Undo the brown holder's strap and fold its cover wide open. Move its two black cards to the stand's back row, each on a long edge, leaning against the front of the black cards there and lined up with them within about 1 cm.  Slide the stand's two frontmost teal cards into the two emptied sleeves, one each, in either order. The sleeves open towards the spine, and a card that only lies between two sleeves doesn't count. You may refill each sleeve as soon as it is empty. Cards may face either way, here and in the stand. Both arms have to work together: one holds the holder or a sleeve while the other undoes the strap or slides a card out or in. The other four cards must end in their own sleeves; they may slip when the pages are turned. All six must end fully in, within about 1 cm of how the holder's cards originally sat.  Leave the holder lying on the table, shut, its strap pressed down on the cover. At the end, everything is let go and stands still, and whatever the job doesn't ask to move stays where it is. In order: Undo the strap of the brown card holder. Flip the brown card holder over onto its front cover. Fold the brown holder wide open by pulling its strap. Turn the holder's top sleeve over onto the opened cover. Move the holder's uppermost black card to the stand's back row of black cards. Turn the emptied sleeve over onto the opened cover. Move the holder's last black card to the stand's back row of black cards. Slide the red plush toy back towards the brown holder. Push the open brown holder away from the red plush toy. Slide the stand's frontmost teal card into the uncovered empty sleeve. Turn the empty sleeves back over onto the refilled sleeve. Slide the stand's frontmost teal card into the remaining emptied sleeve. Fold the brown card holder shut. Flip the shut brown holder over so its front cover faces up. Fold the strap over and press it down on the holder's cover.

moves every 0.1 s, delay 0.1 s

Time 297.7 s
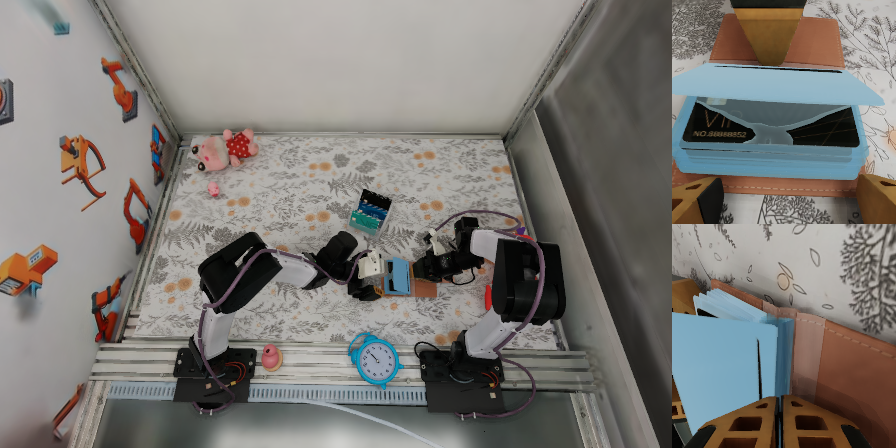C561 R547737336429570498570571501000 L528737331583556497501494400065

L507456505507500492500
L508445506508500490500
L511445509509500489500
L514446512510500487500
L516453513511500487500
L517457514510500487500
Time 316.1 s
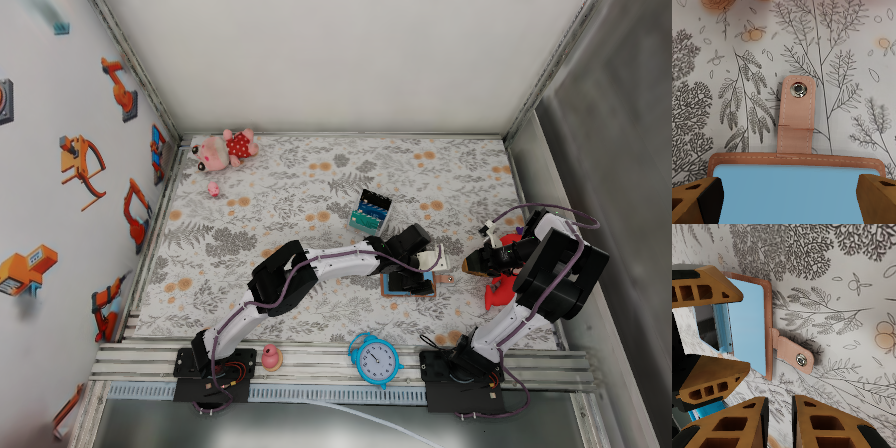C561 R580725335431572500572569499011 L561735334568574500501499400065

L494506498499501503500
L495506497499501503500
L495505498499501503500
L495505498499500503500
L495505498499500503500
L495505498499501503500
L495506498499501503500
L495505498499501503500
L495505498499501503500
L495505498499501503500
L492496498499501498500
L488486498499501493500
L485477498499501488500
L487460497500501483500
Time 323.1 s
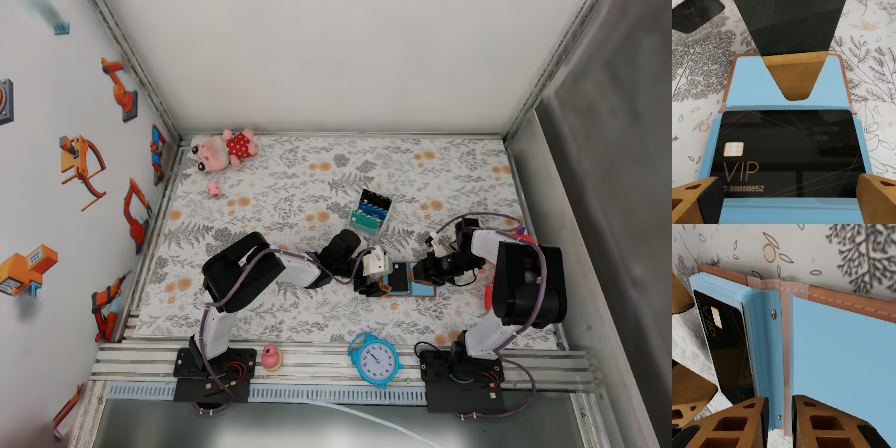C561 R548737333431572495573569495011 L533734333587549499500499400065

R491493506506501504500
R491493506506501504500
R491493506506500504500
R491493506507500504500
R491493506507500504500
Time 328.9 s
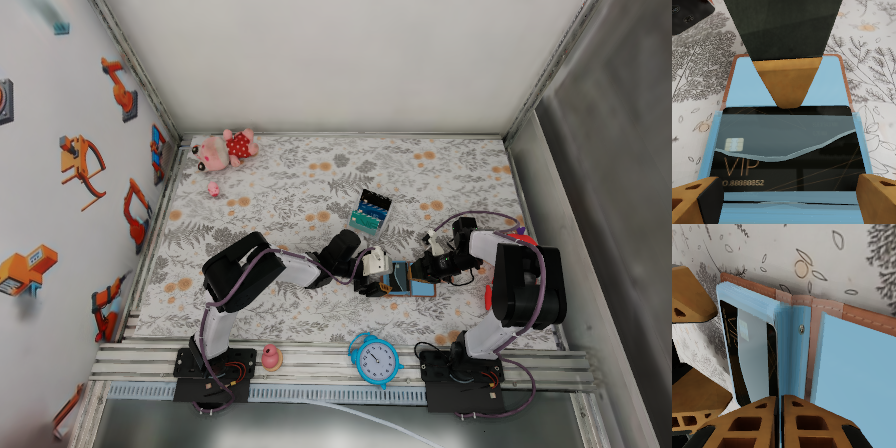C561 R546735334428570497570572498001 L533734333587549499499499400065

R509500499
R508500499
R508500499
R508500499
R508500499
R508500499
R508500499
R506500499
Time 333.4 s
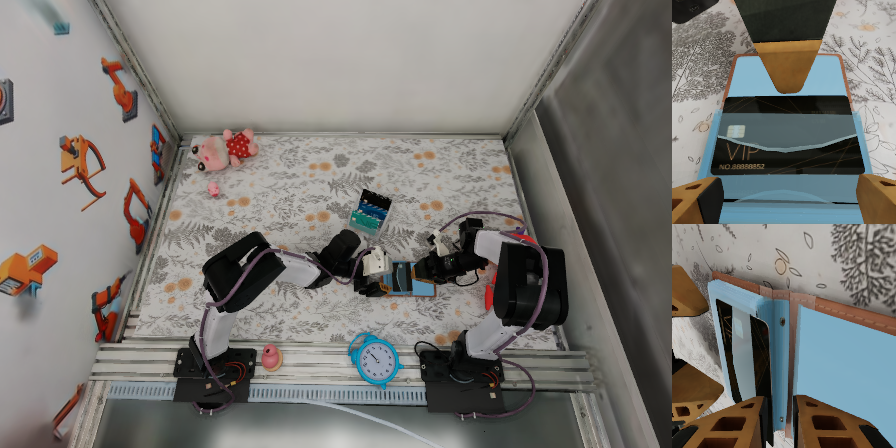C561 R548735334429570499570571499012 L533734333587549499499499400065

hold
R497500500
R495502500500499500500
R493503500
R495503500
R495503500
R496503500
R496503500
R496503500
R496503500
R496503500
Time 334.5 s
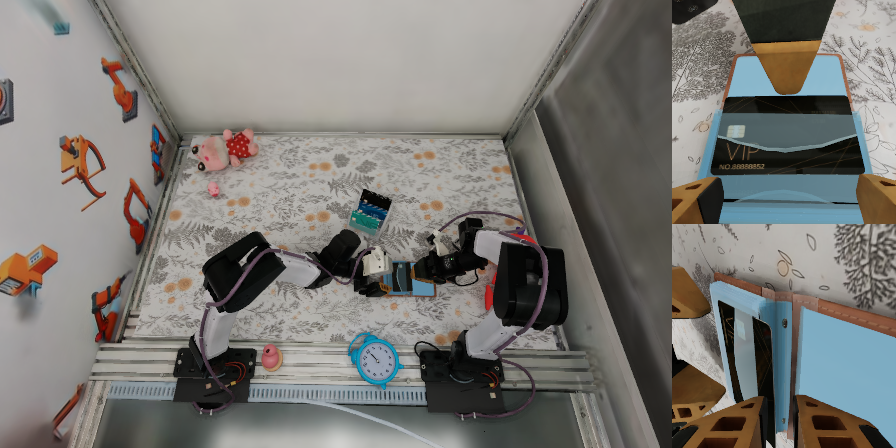C561 R548735335429570499570571499012 L533734333587549499499499400065

R496503499
R498503499
R499502498
R499502498
R499502498
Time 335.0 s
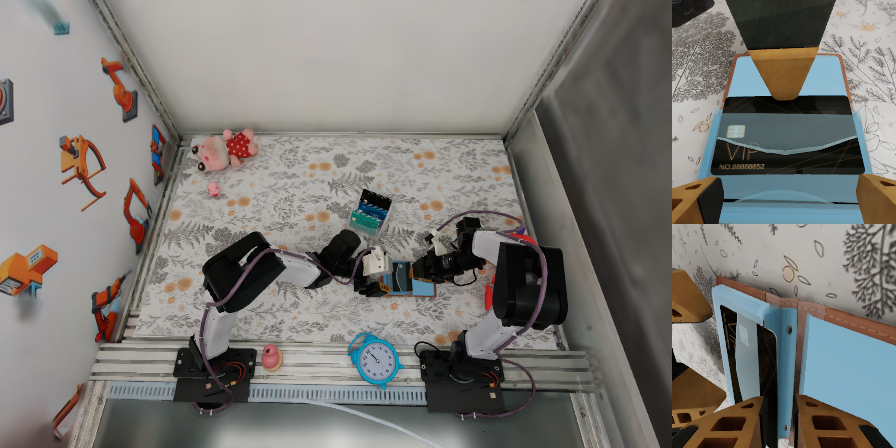C561 R547736335429570499570571499012 L533734333587549499499499400065

R499502498
R500502497
R500502497
R500501498
R500501498
R500501498
R500501498
R499501499
R498500499
R498500499499499500495
R498501499500500500495
R499501500500500500495
R500501500500500500495
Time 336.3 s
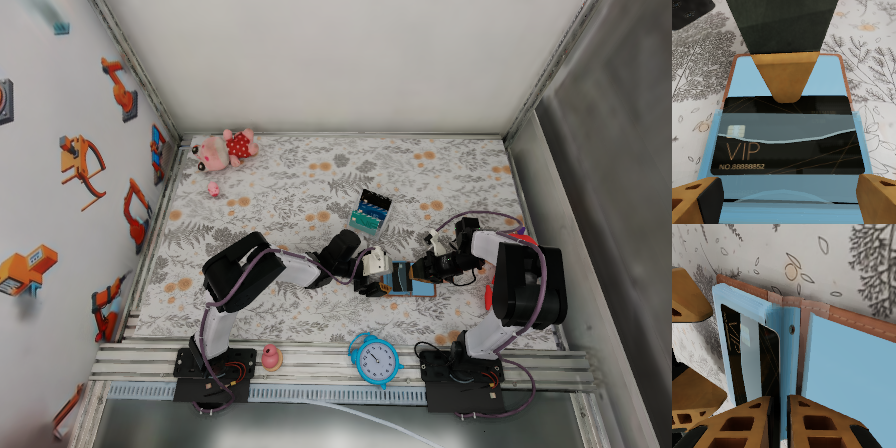C561 R546736335428570499570572499004 L533734333587549499499499400065

hold
hold
hold
hold
R500501499500500499508
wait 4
R502501500
R503500500
R506500500
R508499500
R512499500
R515499500
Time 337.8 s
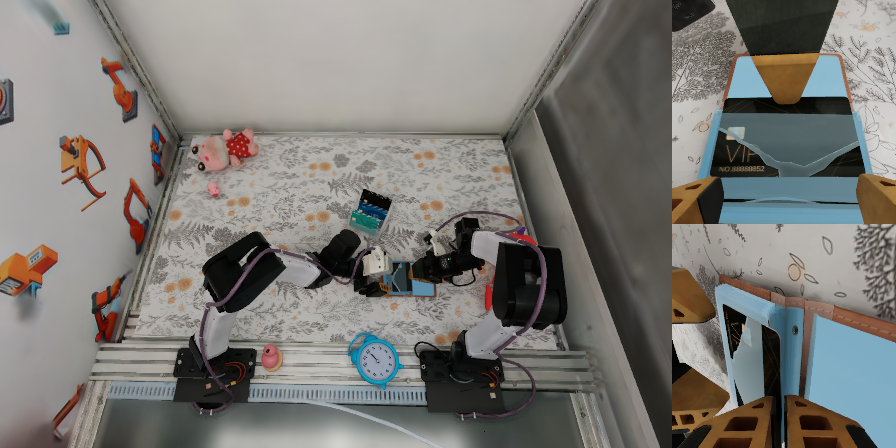C561 R546736335428569499569572499003 L533734333587549499499499400065

R519498500
R521498500
R522498501
R524498501
R526497501
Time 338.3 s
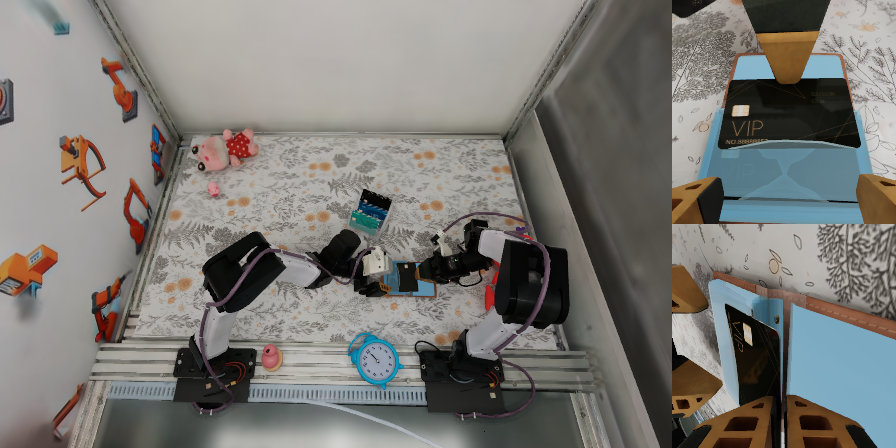C561 R552735335427569500569573499003 L533734333587549499499499400065

R527497500499498498500
R527489500499498498500
R527481498498498497500
R519478500499491494500 L501495500501500499500
R512479502499485491500 L501491501
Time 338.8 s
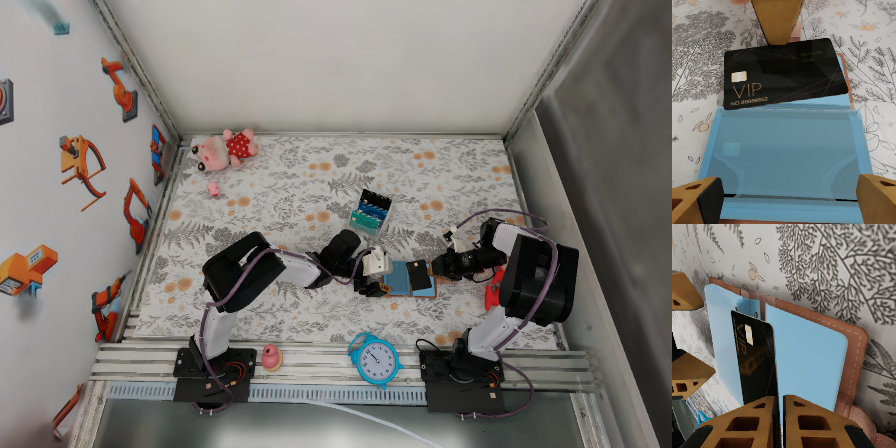C561 R560731337429570501570571501002 L533734333587549499499499400065

R508481504499481488500 L502487502502500497500
R505484503498479487500 L503482502503500496500
R505486501497479486500 L504478503504500495500
R507488500497479486500 L504474503504500495500
R508487501497479485500 L502475503504500495500
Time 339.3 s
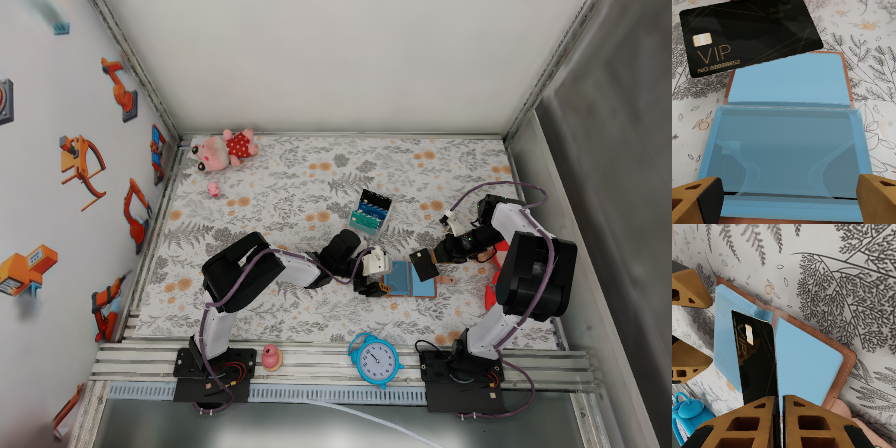C561 R561725343441580491578559522002 L532734333587550499500499400065

R508487502497479485500 L500475502503500495500
R509487502497479484500 L499475502503501495500
R510487501497479484500 L498474502503501495500
R499488505501481483500 L498472503504501495500
R487489509505482482500 L498472502504501494500
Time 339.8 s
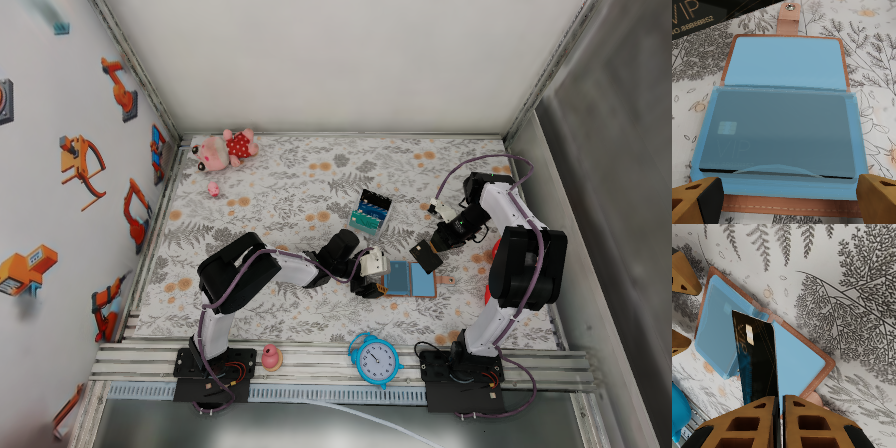C561 R561720349460590482579544543002 L529734332584554499501496400065

R477490513509484481500 L498473502504501494500
R476490518513486481500 L498474502503501494500
R478488526516489481500 L499474503503501494500
R479486532519491481500 L499473502503501494500
R477485536521491481500 L502473502504501493500
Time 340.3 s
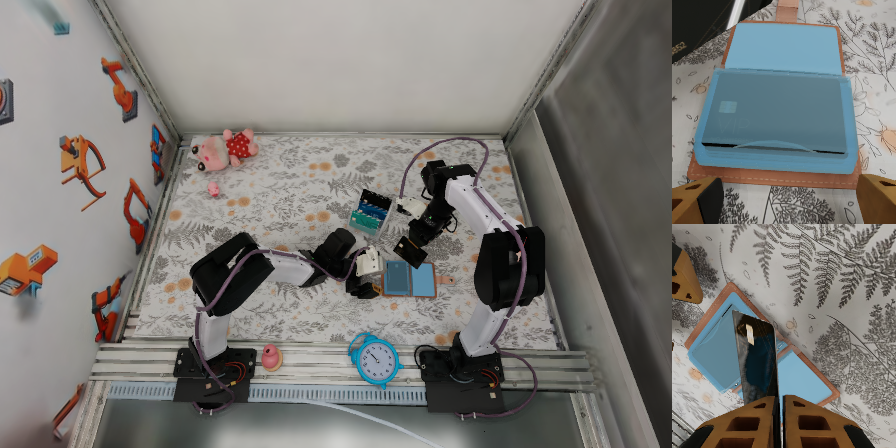C561 R546717354482598487572522566002 L526734332582557498502494400065

R477487536521491481500 L504473502504502493500
R477489537521491481500 L506474503504502492500
R478491538521492481500 L507474504505502492500
R478490539522492481500 L508472505505501491500
R477488540522491481500 L508472505505502491500
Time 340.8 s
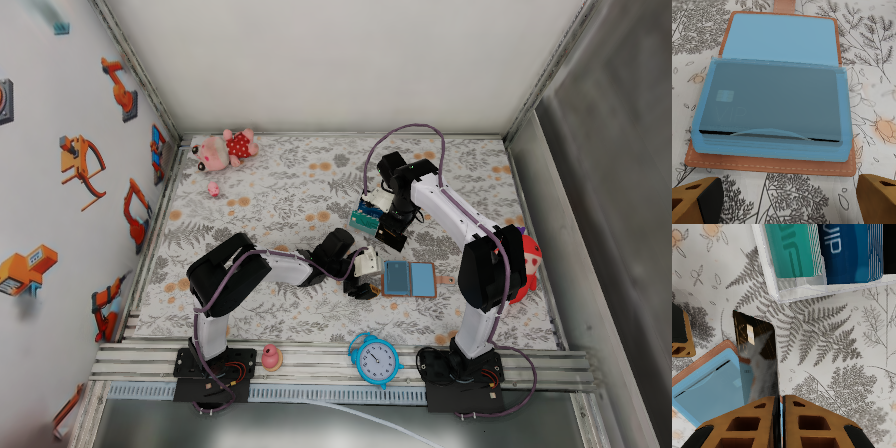C561 R531713363500600508560494580002 L525735331581558498502494400065

R488490533518495485500 L508472505505501491500
R489490532517496486500 L508472505505501491500
R492490531516496487500 L509471505505502491500
R488489531516495487500 L509471505505502491500
R492490525513496490500 L509471505505501490500
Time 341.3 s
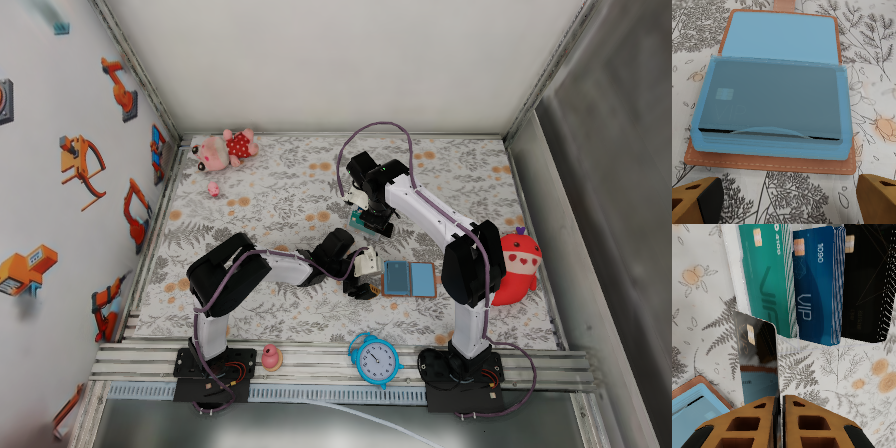C561 R523711370512596524549473583002 L524735331581559497502493400065

R495490523512497490500 L510470505506501490500
R496490523512497491500 L510470505506501490500
R494490523512497491500 L510470505506501490500
R494492521510497492500 L510470506506501490500
R495492521510497492500 L510470506506501490500
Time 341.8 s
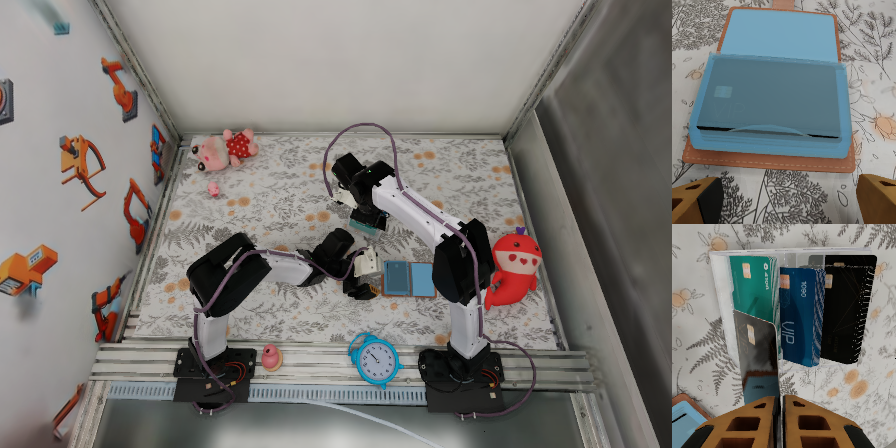C561 R519710373517593532543464583002 L525734331581559498502493400065

R497491521510497493500 L509473505505501490500
R497491520510497493500 L509477505505501491500
R496491520510497493500 L509478505504501492500
R497491519509498494500 L509477505505501491500
R499493517508499495500 L509477505505501491500
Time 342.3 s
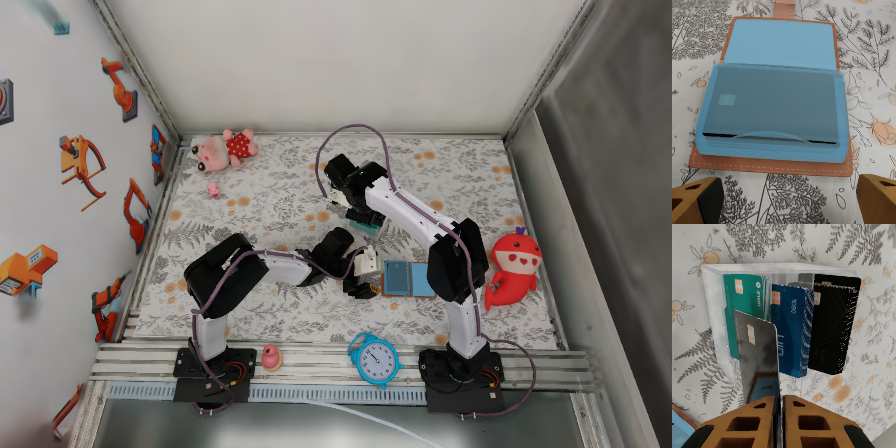C561 R517709376520591537538459583002 L525733331581558498502494400065

R502493515507500496500 L509477505505501491500
R502493515506501496500 L509477505504501491500
R502493514506501496500 L509477505505501491500
R502493514506500496500 L508479504504501492500
R503494512505500496500 L508481504503502493500
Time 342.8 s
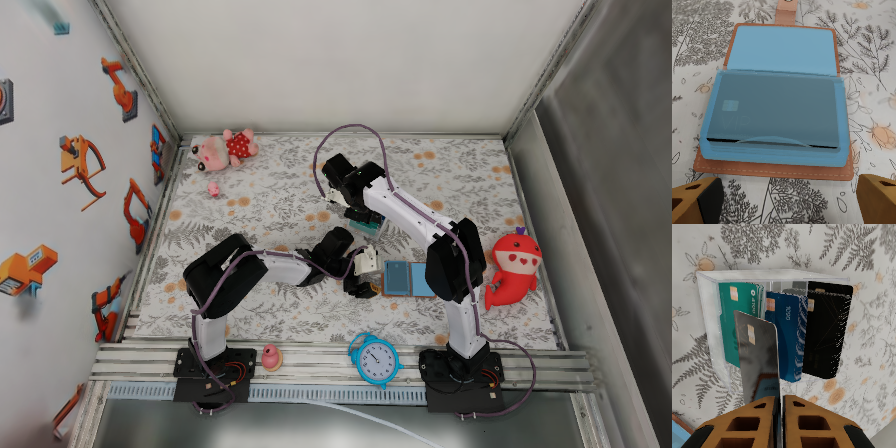C561 R516709376520590538537457582002 L525732332582557499502495400065

R503494512505500496500 L507483503503501493500
R503494512505501496500 L507483503503501493500
R503494512505501496500 L507483503503501493500
R503494512505500496500 L507483503503501493500
R503494512505500496500 L507483503503502493500
R503495512505500496500 L506485503503502494500
R503495512505501496500 L505489502502501496500
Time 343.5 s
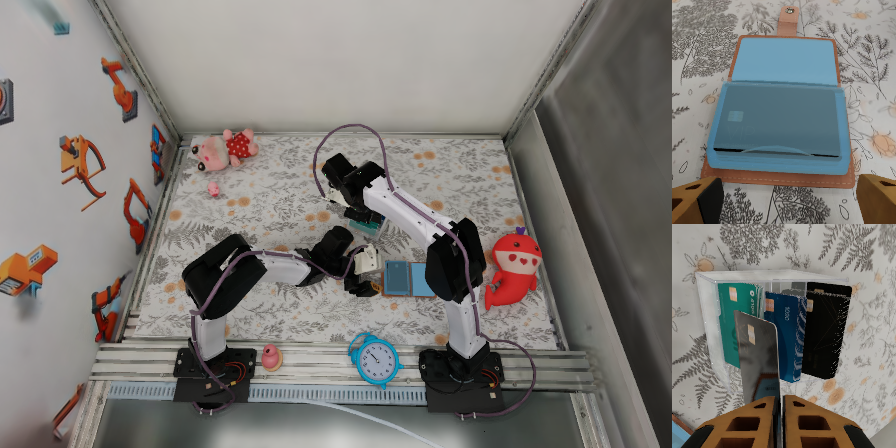C561 R516709377520590538537457582002 L526730332584554499501497400065

R503495512505501496500 L504492501501501497500
R503495512505500496500 L504492501501501497500
R503495512505500496500 L503492501501501497500
R503494512505500496500 L503492501501501497500
R503494512505501496500 L504492501501501497500
R503494512505501496500 L504493501501501497500
R503494512505500496500 L503493501501501497500
R504495512505500496500 L503493501501501497500
R504495511505500496500 L503493501501501497500
R504495511505501496500 L503493501501501497500
R503495511505501496500 L503493500
R504495511505501496500 L503493500
R504495512505500496500 L503494500
R504495512505500496500 L503494500
R504495511505500496500 L503494500
R504495511505501496500 L503494500
R504495511505501496500 L503494500
R504495511505501496500 L502495500
R504495512505501496500 L502495500
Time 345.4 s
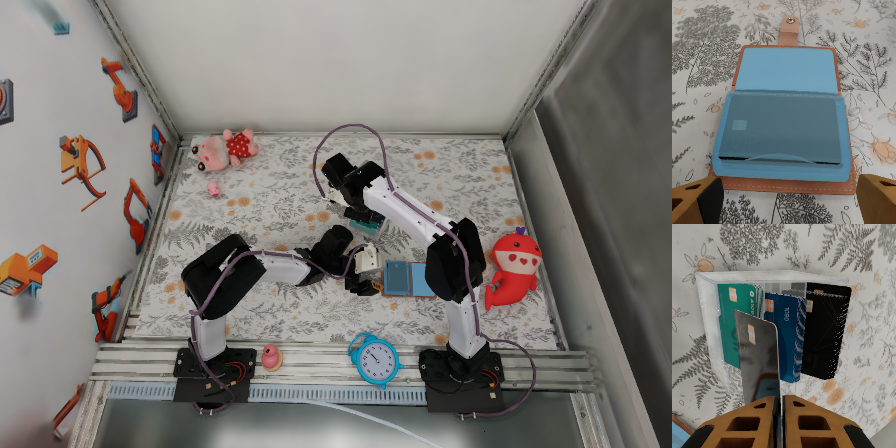C561 R516709377520590538537457582002 L526729333585553500501498400065

R504495511505501496500 L502495500
R503495511504500497500 L502496500
R502495510504500497500 L502496500
R502495510504500497500 L502496500
R502495509504500497500 L501496500
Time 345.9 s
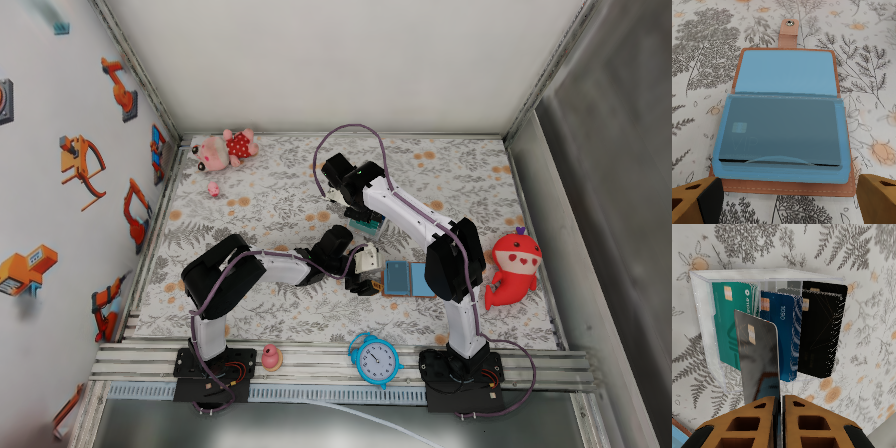C561 R516708377521590539537456582002 L527729333585553499501498400065

R502496509504500497500 L501497500
R502496509504500498500 L501497500
R502496509504500498500 L501497500
R501496509504500498500 L501498500
R502496509503500498500 L501498500
R502496508503500498500 L501498500
R501497510500499504500 L501498500
R501497511497497511500 L501498500
R502495514497496514500 L501498500
R506492518498496515500
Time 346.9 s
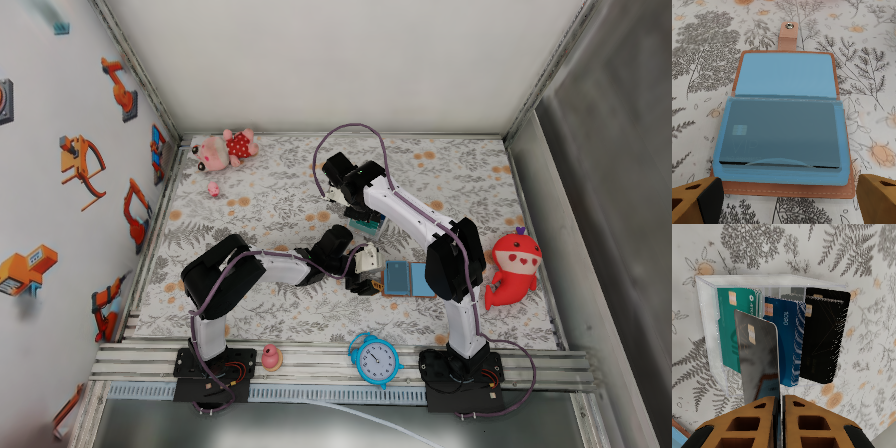C561 R516709378515592537537460584002 L527728333585552499500498400065

R508488518499496514500
R507484516500495515500
R508483521500496513500
R508483526500497510500
R507482528500498508500
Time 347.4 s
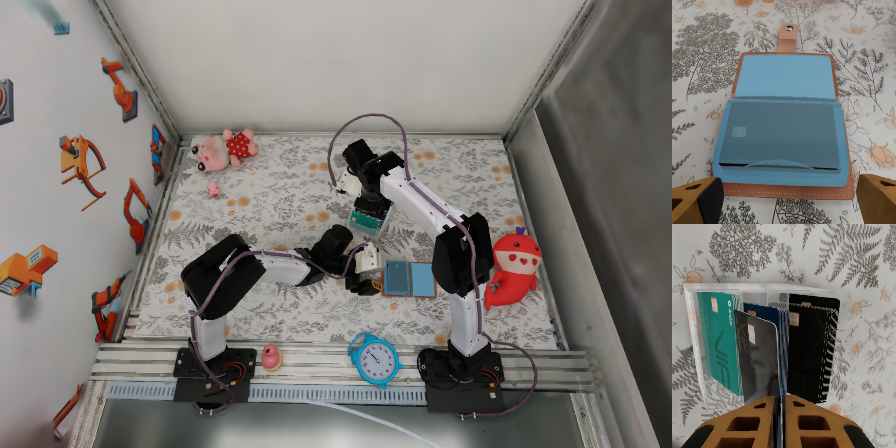C561 R520709384503594533540469586002 L527728332586552499500498400065

R505488526499498506500
R507503517496498502500
R509511510494498500500
R509510509495499500500
R508505510497499501500
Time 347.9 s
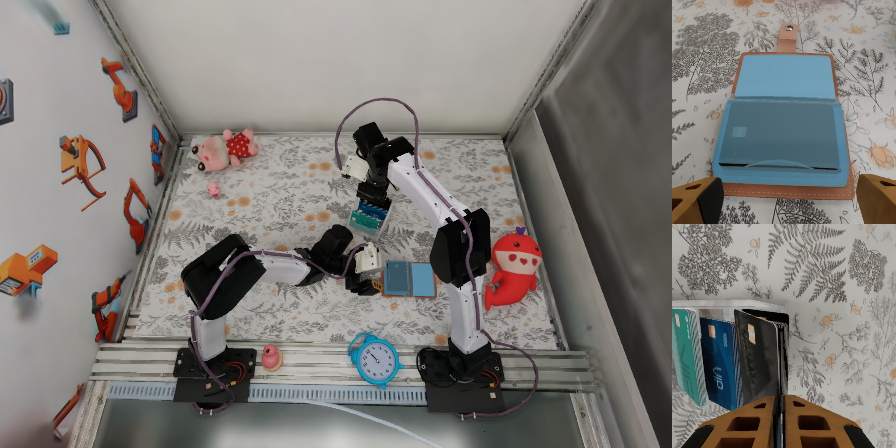C561 R521707392498595532540471587002 L527728332586552499500498400065

R508502511
R507501509
R506501507
R507502502498501499500
R509502500499501497500
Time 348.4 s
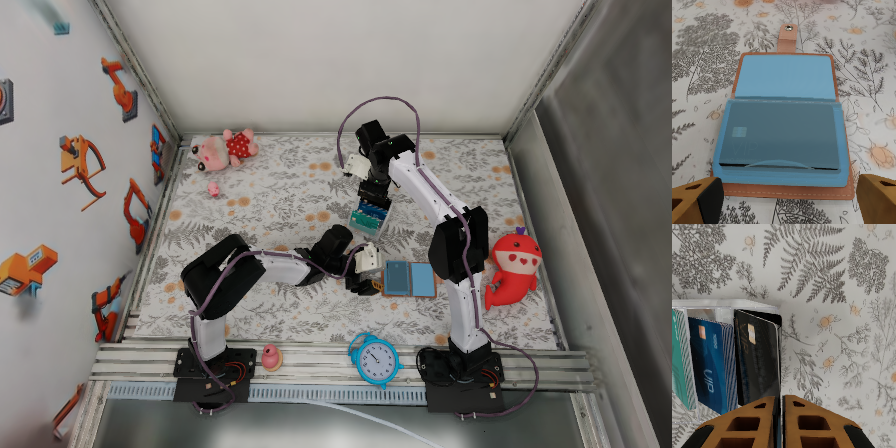C561 R522708393497595532540472587002 L527728332586552499500498400065

R508502500499501497500
R508501501
R508502501
R508502502
R508501502
R507501502
R507501502
R507501502
R508501502
R508501502
R508501502
R507501502
R507501502
R506501502
R506501502
R506501502
R506501502
R508502503499502499500
R511504504499503500500
R512505504498503500500
R511505504499503500500
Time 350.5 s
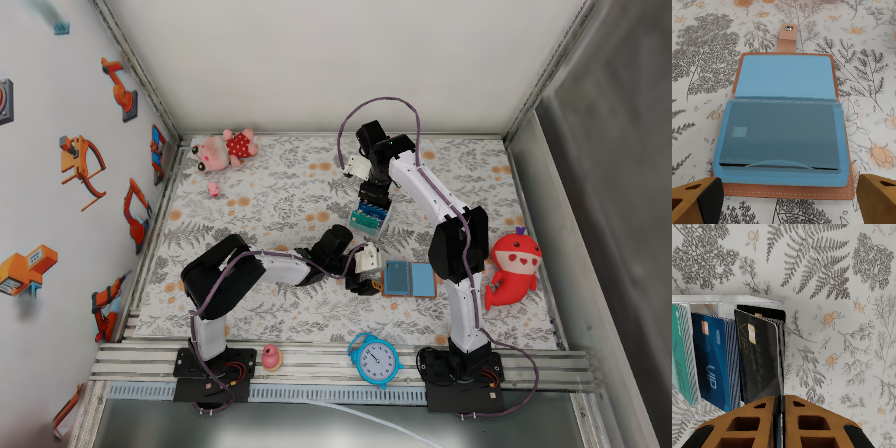C561 R523708393498595531541473587002 L527728333586552499500498400065

R509505503
R507505502
R506504502
R505503502
R505503502
R505503502
R505503502
R505503502
R505503502
R505503502
R505503503
R505502503
